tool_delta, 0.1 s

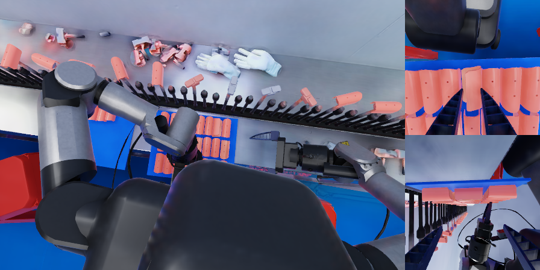R 176 764 80, -90 41 13, -15 -1 -99, 99. L -65 819 41, -3 97 -26, -99 0 11, 28. Camera 864, 0 98 18, 100 0 0

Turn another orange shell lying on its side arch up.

R500500500500500500501 L500502500500500500493
